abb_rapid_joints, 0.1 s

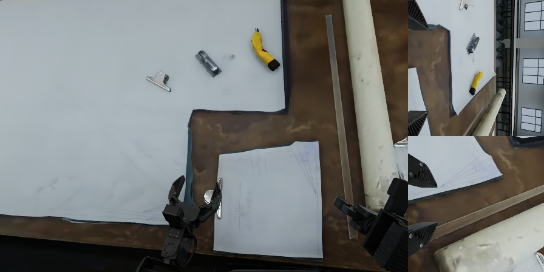R joints 18 -23 -13 -143 -121 53 -89, 320 -212 118, 49 13 -86, -31 -90 -31, 54. L joints 45 14 5 -147 14 23 -1, 377 216 167, 96 -16 -25, -15 -99 4, 108. Camera 151 3 990, 39 24 -89, 10 -97 -22
T_ROB_R: MoveAbsJ [17.8,-23.3,-12.6,-143.1,-121.1,52.8,-89.0], vmax, fine, tool0;
T_ROB_R: g_MoveTo 53.6;
T_ROB_L: MoveAbsJ [44.6,13.5,4.8,-147.4,14.1,22.8,-1.0], vmax, fine, tool0;
T_ROB_L: g_MoveTo 108.0;

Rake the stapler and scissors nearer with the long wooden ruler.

T_ROB_R: MoveAbsJ [14.4,-37.9,-5.7,-138.9,-130.7,43.9,-90.1], vmax, fine, tool0;
T_ROB_R: g_MoveTo 48.4;
